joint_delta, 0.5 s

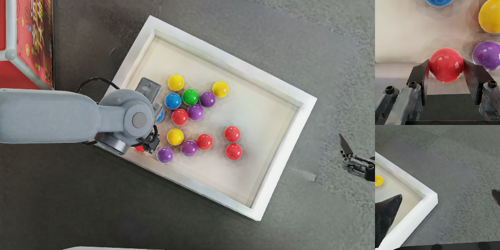R joints -120 49 44 114 33 -3 -7, 310 -340 240, 79 21 -58, 27 -96 1, 101. L joints 8 -57 82 -94 -119 27 -50, 289 101 67, 0 0 -100, -41 -91 0, 38. Camera 122 -8 1188, 19 1 -98, 4 -100 0

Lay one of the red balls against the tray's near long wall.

L500484526527509483524495
